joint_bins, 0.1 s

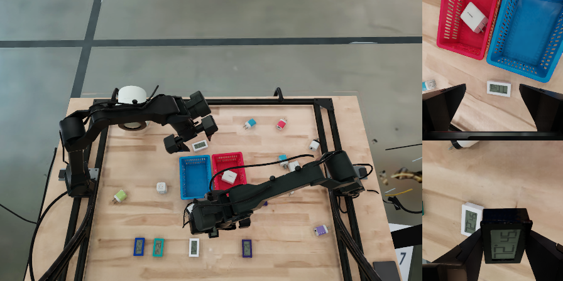R joints 16 120 94 -45 -5 96, -147 -3 90, -16 30 -94, 16 -93 -32, 32. L joints 24 112 87 -48 12 -88, 138 49 107, -8 -34 -94, -35 89 -29, 78. Camera -273 -5 1031, 42 1 -91, 0 -100 -1

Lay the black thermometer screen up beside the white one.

128 134 136 122 121 131 63 128 134 136 121 124 128 253
